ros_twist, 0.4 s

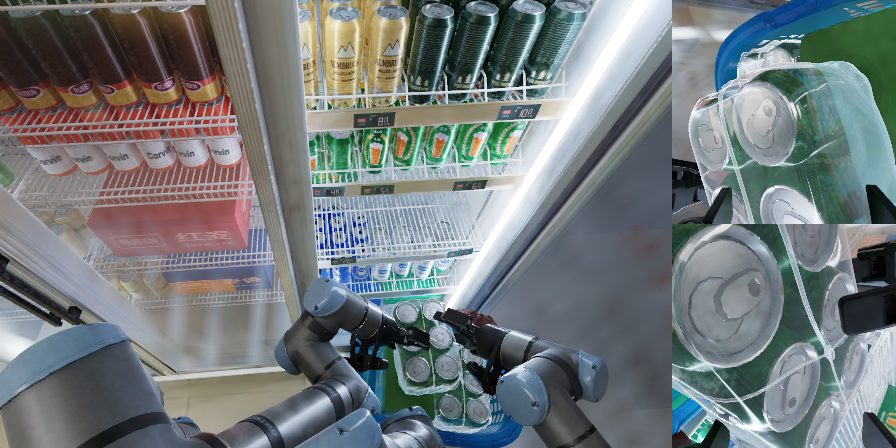R 381 -260 67, 54 53 -65, 32 59 74, 88. L 337 -180 52, -8 -67 -74, 26 70 -66, 88. Camera 73 2 890, 60 0 -80, -1 -100 0

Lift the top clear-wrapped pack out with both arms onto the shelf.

right_twist: {linear: {x: 0.001, y: -0.003, z: 0.000}, angular: {x: 0.00, y: 0.00, z: 0.00}}
right_gripper: {position: 0.088}
left_twist: {linear: {x: -0.002, y: 0.003, z: 0.000}, angular: {x: 0.00, y: 0.00, z: 0.00}}
left_gripper: {position: 0.087}
